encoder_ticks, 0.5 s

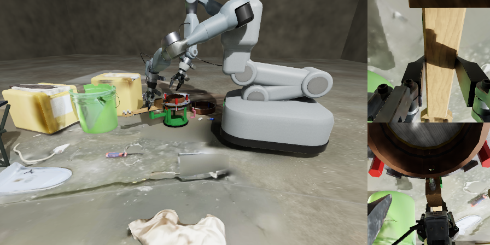R joints 54 90 -137 117 -44 -24 -11, 415 -34 274, 38 37 -85, -70 71 0, 101. L joints -1 -71 62 -65 31 14 72, 561 111 165, 18 19 -96, -75 66 -1, 30. Camera 43 1275 603, 20 -89 -40, -98 -22 0
2664,3078,489,3378,1546,1770,1921,101,2039,1243,2758,1312,2404,2203,2870,30

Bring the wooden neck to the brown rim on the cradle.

2664,3078,489,3379,1545,1770,1921,101,2024,1235,2800,1304,2371,2226,2854,0
